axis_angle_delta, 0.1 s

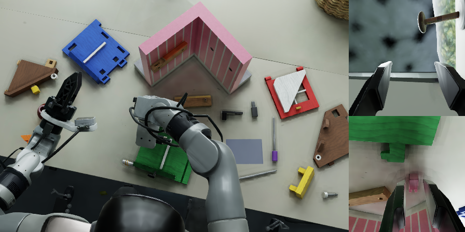R 322 62 15, 25 0 -97, 3 100 1, 21. L 319 233 168, 92 -29 27, 33 17 -93, 56. Camera 77 -32 936, 25 5 -97, 20 -98 0

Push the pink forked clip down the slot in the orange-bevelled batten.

right position: 0.0 -0.1 -0.1; rotation: -0.94 -0.20 0.29 0.4; gripper: 1.8
left position: 0.0 0.0 0.0; rotation: 0.67 -0.58 0.47 0.1; gripper: 5.8
